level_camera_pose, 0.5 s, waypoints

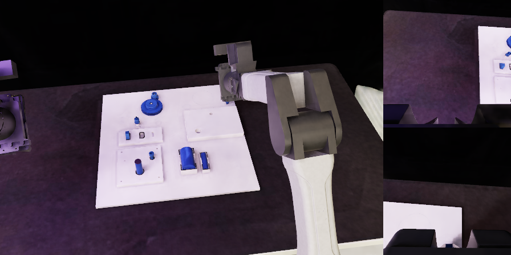R 95 696 766, -15 61 78, 98 0 19, 9. L -340 539 444, -14 77 62, 98 0 21, 25. Camera 731, -1 73 68, 100 1 0
R524674442485561578598500519009 L415635361486577562598500521025

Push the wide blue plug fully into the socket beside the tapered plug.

R515661436487562577598498518000
